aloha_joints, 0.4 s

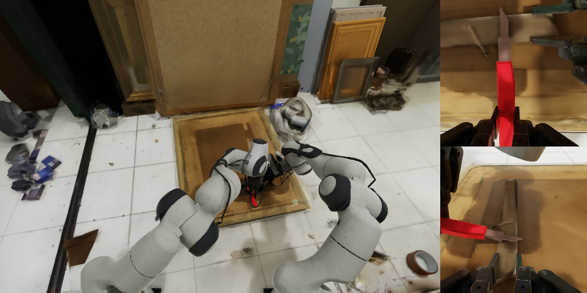R joints -38 51 31 -99 27 116 -133, 574 -233 52, -18 80 -57, 97 22 0, 24. L joints -56 54 19 -67 -30 103 -40, 466 -207 80, -32 -2 -95, 15 -99 -3, 19. Camera -44 -19 1165, 62 -1 -79, 0 -100 1
[-0.975, 0.950, 0.338, -1.177, -0.527, 1.804, -0.693, 0.22, -0.659, 0.896, 0.538, -1.726, 0.473, 2.032, -2.320, 0.28]

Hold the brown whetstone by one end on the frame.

[-0.935, 0.969, 0.303, -1.133, -0.552, 1.793, -0.721, 0.00, -0.659, 0.896, 0.538, -1.726, 0.473, 2.032, -2.320, 0.00]
